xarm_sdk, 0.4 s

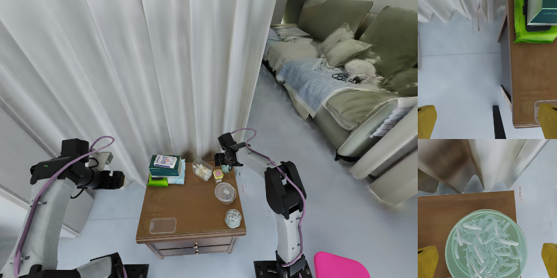R 469 -138 77, 47 -1 -88, 1 -100 2, 87. L 262 352 239, 42 0 -91, 0 -100 0, 85. Camera -89 -11 822, 70 -3 -71, -2 -100 2
right.set_servo_cartesian([469.0, -138.3, 76.5, 178.7, -27.9, 1.1])
right.set_gripper_position(781)
left.set_servo_cartesian([262.2, 352.4, 238.6, 179.9, -24.7, -0.1])
left.set_gripper_position(763)

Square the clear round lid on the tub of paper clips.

right.set_servo_cartesian([388.3, -124.3, 134.7, 177.3, -14.0, 15.9])
right.set_gripper_position(786)
left.set_servo_cartesian([262.1, 352.3, 238.5, 179.9, -24.7, -0.1])
left.set_gripper_position(766)
